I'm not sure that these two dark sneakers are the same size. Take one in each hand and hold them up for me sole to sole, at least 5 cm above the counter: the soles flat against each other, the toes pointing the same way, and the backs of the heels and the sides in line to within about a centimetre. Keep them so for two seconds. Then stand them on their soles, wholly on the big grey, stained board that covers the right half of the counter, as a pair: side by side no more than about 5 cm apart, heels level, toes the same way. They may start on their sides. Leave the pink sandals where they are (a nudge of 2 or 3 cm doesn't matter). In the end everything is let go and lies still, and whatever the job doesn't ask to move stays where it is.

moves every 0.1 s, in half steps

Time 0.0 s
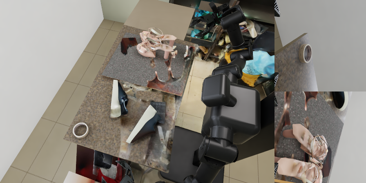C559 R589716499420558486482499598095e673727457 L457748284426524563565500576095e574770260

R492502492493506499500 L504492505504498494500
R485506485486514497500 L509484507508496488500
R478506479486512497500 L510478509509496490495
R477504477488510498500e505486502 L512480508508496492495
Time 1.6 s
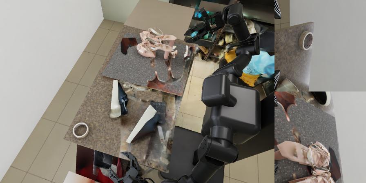C559 R573720484419558491509528596095e677714458 L466741293428530563557473578089e567767259

R484510483492508497500 L514500496503496492500e521478452
R482508484493506499500 L513500494503494492500
R482510484493508499500e528460479 L513500499503496492500
R483512481492508497500e529454477 L512498502504498494500
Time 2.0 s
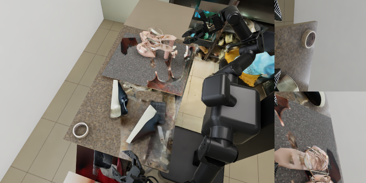C559 R569720480418556492514533593095e680710456 L469740294428531562554468578085e569764253

R489522481492508492500 L511500504504496494500
R488516483493506494500 L511500504504496494500e511492484
R486512482494506496500 L511500504502498495500e512492482
R483510481493506499500 L512502502502498495500
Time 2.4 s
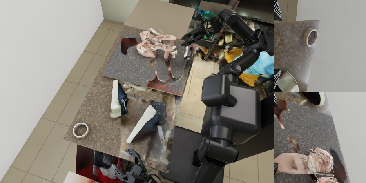C559 R565722476419558493519537591095e682705454 L472740296428533562551464578085e571762250

R482510479493504499500e509476492 L511502506504498494500
R483512481494506496500e508476492 L511502506504498494500e526486474
R485514480494506496500 L512500508504498494500e537480460
R482510479493506499500 L516510506501498493500
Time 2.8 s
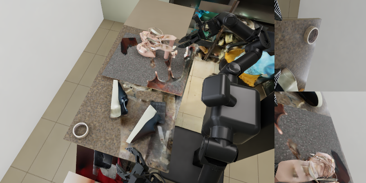C559 R561723472419558494523541588095e683701453 L474739297429533562549460578085e575760246

R482510479493506499500 L515510509501500493500
R484512478494506496500 L513502510502498495500e531478467
R484512478494506496495 L513502510502498495495e538472462
R482510477495504498495 L517512508501500493495
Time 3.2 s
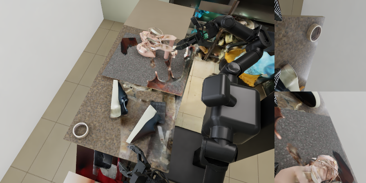C559 R557724468419559495527545585093e683699453 L477739300429534562547456577084e580757241

R482510477493504499500 L514508507501498493500
R481510476493504499500 L512502508502498495500
R480512478495504498500 L513502510502498495500e520486485
R479510476495504498500 L513502510504498494500e522486484
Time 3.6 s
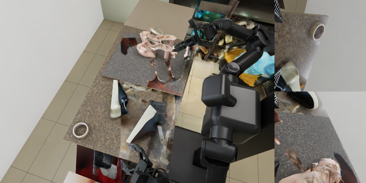C559 R553725464419559496531548582090e683698453 L479739302430535562544453576081e583755239

R481510476493504499500 L515504509
R481510476493504499500 L512502508502498495500
R482512477494504496500 L512500508502498495500
R481510476494504496500 L513502510502498495500
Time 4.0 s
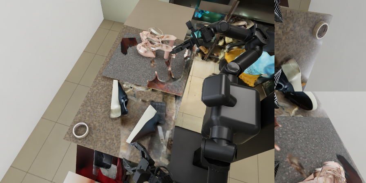C559 R549727460420559496534551579090e681698455 L482739304431537562541450576081e585754238

R481510476495504498500 L513502510503498497500
R481510476496504500500 L513502510503498497500
R481510476493504499500 L515502509504498494500
R480510474493504499500 L515502509504500494500
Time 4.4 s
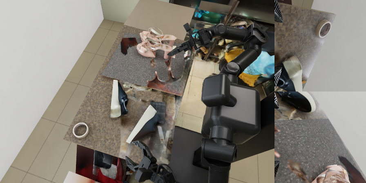C559 R545728456419559497538554575090e679697457 L485739306431538562538446575081e587754237

R481510476495504498500 L513504510
R482512473495502498500 L510502509503498497500
R481510476495504498500 L513500510504498494495
R481510476493504499500 L514504512502498495495
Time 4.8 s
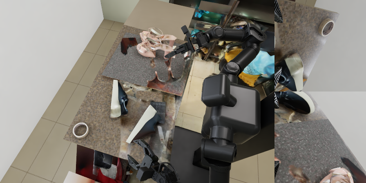C559 R541729452420559498541557571090e676697459 L487739307431538562536444574079e589754237

R482510473493502499500 L514504512502498495500
R483512475495504498500 L516504511505500496500
R480510474495504498500 L513504510503500497500
R480510474495504498500 L514502512502498495500
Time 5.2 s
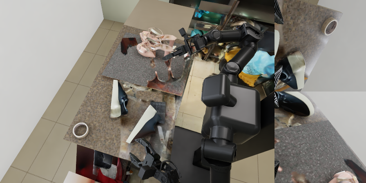C559 R537730448420560499543560568090e673697462 L490740309432539562533441573076e591755238

R480510474495504498500 L514502512502498495500
R482512473493502499500 L514504512502500495500
R482512473493502499500 L514504512504498494500
R483510475494504496500 L514504512505498496500
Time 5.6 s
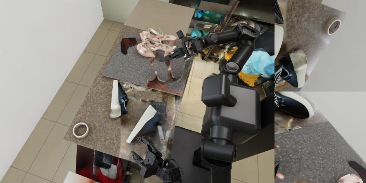C559 R533732444420560499546562563090e668697465 L492740312432540562530438573076e593755238

R482510473494504496500 L516506511503500497500
R479510472493502499500 L514506512502500495500
R479512472493502499500 L514504512502498495500
R482512473495504498500 L514504512502498495500
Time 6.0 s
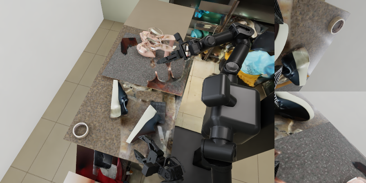C559 R528733440421561500549564559090e662698469 L495741314433541562528436572076e595755238

R482510473495504498500 L514504512504500494500
R482510473495502498500 L514504512505500496500
R482512473495502498500 L513504510503498497495
R482512473495504498500 L514504512502498495495
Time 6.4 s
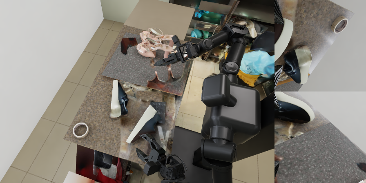C559 R525734436421561500551566555090e654699472 L497741316434541562525434570074e597756239

R482512473495504498500 L514504512504500494500
R482510473495502498500 L516506511504500494500
R482512473493502499500 L514506512502498495500
R480512474493504499500 L514504512503498497500
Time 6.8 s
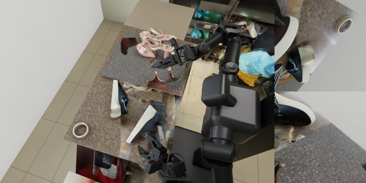C559 R520735432421561501554568550090e646701475 L500742318434542563522431569071e598756239

R482512473495504498500 L514504513505498496500
R481510471495502498500 L514506512504498494500
R481512471495502498500 L516506511502500495500
R482512473495504498500 L514504512502500495500
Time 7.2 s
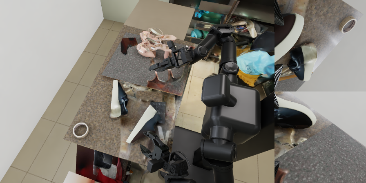C559 R516737428421562502556570545090e636703477 L503742320435543563519429568071e600757241

R482514473493504499500 L514504512504498494500
R481512471493502499500 L514506512504498494500
R484514472495502498500 L514506512
R481512476495504498500 L514506512503500497500
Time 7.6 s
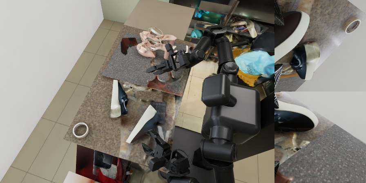C559 R513738423422562502557571541090e627705477 L505743322436543563516427566071e602758242

R483514475494504496500 L514506512504500494500
R481512476495504498500 L513506510504498494500
R480510474493504499495 L514504512502498495495
R482514473493504499495 L514506512502498495495
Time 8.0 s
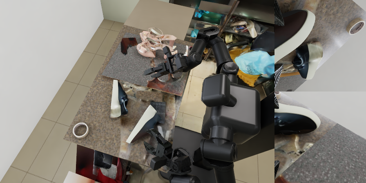C559 R508740419422563502559573535088e617708476 L507744324436544563513425565069e604759243

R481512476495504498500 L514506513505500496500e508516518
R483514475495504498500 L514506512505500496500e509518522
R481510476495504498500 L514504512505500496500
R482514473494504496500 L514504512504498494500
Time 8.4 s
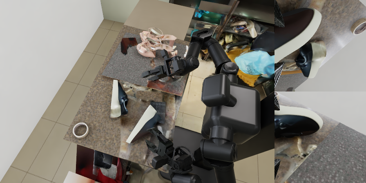C559 R505742415423564503561573530085e608710474 L510745326437544564510423563067e606761246

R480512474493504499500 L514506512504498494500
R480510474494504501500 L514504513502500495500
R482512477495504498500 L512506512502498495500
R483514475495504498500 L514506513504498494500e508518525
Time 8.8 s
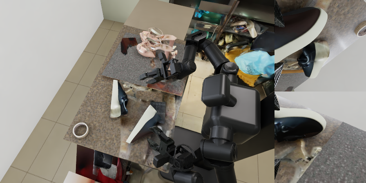C559 R501743411423564503563574524085e599712471 L512746328438546564506421562067e608762248

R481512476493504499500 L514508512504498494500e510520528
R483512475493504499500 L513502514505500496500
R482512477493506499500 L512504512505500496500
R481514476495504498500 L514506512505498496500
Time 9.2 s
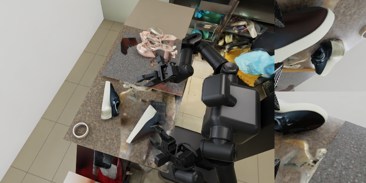C559 R497745406423564503564575518085e592714467 L515747330439546565503419559067e610764252

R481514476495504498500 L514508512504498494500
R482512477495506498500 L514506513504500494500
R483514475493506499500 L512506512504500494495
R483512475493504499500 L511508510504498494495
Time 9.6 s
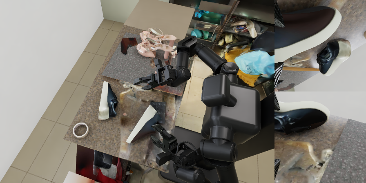C559 R493747402424565503565575512085e585715463 L517748333440546565499418557065e613765254

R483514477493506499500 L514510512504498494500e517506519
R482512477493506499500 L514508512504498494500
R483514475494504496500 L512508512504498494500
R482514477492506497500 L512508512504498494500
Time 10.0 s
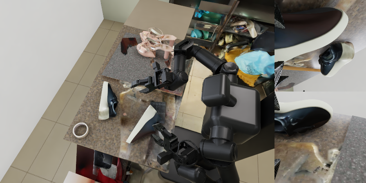C559 R489749398425566503566575505085e579717458 L519750335441547566495416555062e616766257

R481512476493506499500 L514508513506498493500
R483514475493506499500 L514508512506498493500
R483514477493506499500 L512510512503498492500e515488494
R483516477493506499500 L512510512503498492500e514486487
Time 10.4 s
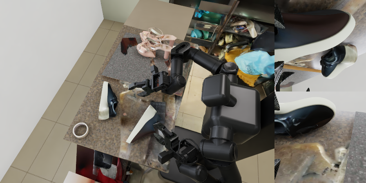C559 R485752394425567504567575498085e574719452 L521751337442547566490415552062e619765258

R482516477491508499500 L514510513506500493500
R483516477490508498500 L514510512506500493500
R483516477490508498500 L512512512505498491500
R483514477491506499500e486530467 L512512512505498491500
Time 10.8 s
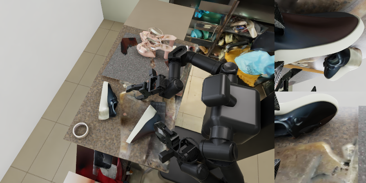C559 R482754390426567504566574490085e570723447 L524753339443548567485414549062e622765259

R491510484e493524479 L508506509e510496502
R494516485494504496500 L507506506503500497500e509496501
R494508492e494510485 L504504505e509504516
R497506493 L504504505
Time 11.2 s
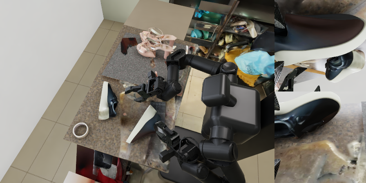C559 R480756388427568503567573486085e569726443 L525754340444548568483414547062e624765261

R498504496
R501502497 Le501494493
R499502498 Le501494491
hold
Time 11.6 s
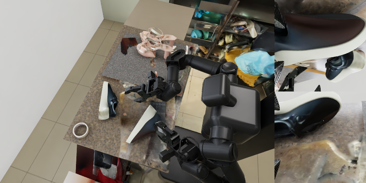C559 R480756388427568503567573486085e569726443 L525754341444548568483414547062e624764261

hold
hold
hold
R500500500500500500488
R500500500500500500488
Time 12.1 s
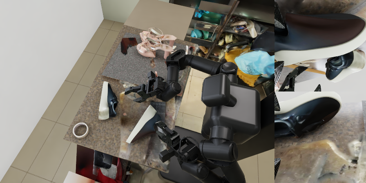C559 R480756388427568503567573486080e569726443 L525754341444548568483414547062e624764261

R500500500500500500490
hold
hold
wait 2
R489502496499500503500 L502504504
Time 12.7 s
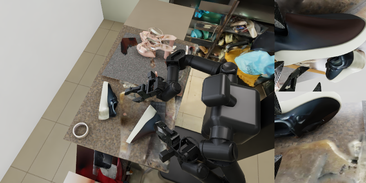C559 R480756388426568503567573486073e569727443 L525754341444548568483414547062e624764260

R478504490496498506500 L503508507503502497500
R477510486494496507500 L506510513505502496500e500488480
R488512492 L503508507e500484474
R488512492496500502500 L508510508
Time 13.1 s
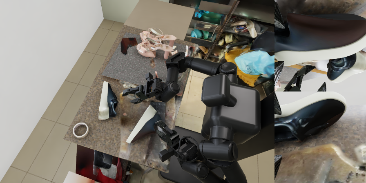C559 R475757386423564500564576485073e570732441 L525756342445548569482413546062e624762258

R478508490496498506500e513546484 L504508509501504497500
R477512486493496505500e518554481 L503508512e492496486
R480522489493498503500 L500510511501502497500
R477514488493498505500 L505512511503502497500
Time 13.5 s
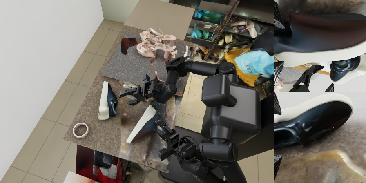C559 R470758383420560496560579484073e573740438 L526757345447547571481413545062e624762256

R485510491 L501508508
R486510493494498502500 L501508508
R478506490494498507500 L498506510e489498490
R476512491494498507500 L498506512e486498487
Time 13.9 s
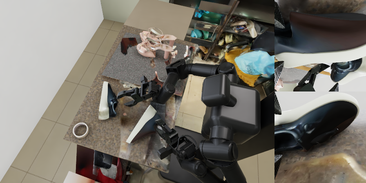C559 R466759381418556493557581482073e574744436 L526759346448547571481412544062e623762256

R477512486493498505500 L500508511501502497500
R477512488495498504500 L498506512
R477510488495498504500 L493506509
R476510491495498504500 L492504512
